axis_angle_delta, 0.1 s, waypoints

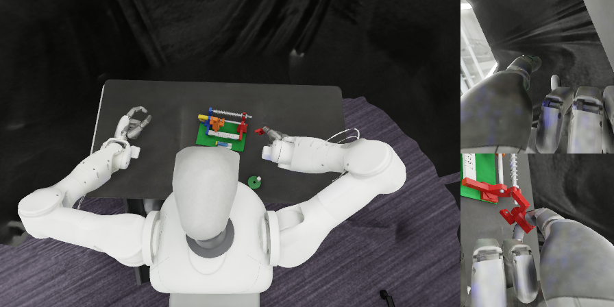R 420 -211 177, 64 65 -42, 0 54 84, 13, tips -35 -88 192, -34 -108 192, -17 -77 100, 3 -78 93, 23 -84 83. L 491 276 185, 52 -84 -18, 77 55 -34, 30, tips -45 75 198, -43 113 198, -20 75 101, 1 77 96, 18 80 85. Camera -9 -42 1240, 30 -2 -95, -2 -100 1

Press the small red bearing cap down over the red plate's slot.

right position: 1.1 0.7 0.3; rotation: -0.45 -0.50 0.74 9.5; gripper: 0.0
left position: 0.0 0.0 0.0; rotation: 0.66 -0.06 -0.75 0.6; gripper: 3.2; thumb: 0.0 0.1 0.0; index: 0.0 -0.1 0.0; ring: 0.0 0.0 0.0; little: 0.0 0.0 0.0
